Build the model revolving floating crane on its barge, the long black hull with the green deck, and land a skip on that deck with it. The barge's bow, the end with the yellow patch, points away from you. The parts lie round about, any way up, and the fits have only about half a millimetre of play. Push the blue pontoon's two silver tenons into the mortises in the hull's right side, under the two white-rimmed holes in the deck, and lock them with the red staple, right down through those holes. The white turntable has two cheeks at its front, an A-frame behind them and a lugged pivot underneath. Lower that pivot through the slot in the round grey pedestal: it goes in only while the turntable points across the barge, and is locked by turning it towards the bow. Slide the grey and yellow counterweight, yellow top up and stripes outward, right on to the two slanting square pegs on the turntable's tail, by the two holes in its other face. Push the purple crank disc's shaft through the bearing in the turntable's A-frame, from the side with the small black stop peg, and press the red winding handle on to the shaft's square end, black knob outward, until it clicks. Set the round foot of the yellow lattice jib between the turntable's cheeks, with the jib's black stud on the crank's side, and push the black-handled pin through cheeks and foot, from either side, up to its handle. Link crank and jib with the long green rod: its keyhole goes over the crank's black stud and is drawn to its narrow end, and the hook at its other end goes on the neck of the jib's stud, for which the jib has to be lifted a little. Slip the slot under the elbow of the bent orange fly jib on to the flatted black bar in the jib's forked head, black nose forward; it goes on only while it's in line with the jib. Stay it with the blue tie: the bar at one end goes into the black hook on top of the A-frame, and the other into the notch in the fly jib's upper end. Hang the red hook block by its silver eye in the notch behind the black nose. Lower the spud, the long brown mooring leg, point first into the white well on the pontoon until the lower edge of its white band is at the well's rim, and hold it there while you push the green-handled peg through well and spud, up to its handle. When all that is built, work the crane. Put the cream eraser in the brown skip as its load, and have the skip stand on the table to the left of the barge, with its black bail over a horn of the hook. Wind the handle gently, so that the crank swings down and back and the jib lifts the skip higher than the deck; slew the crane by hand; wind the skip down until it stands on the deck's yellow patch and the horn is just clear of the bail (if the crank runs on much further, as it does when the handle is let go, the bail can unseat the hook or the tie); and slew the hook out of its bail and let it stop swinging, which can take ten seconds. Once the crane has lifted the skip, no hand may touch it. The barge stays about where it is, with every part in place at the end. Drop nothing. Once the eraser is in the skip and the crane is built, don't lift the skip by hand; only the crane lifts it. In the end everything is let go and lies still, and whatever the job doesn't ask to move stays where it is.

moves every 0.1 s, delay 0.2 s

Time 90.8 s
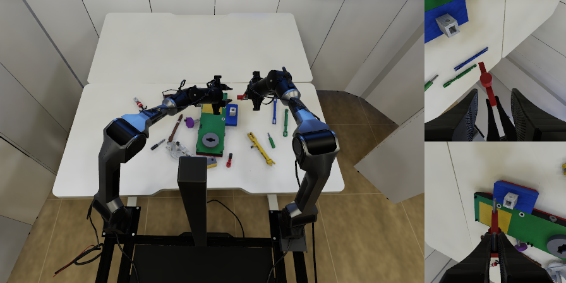C560 R540691411472585544500546411005 L523690411568552551500430571035

L509505496497502500500
L506503496
L506504496
L505505496
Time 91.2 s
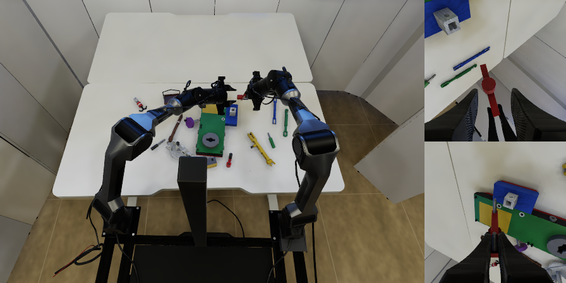C560 R540691411472585544500546411005 L526693412569553550499432573035

L505504497
L503503497
L502501498
hold
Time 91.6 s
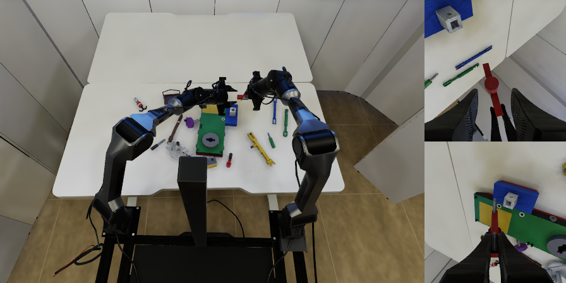C560 R540691411472585544500546411005 L527693412569554549500433574035

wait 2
L505503504
L509505507501499500500
L509506507
L508507506
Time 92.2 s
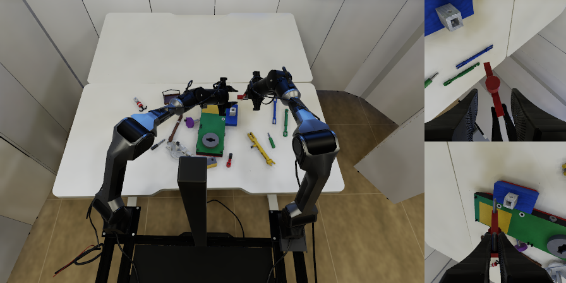C560 R540691411472585544500546411005 L529694412569554548500433574035

L507505507
L506503507
L506502506
L506503505
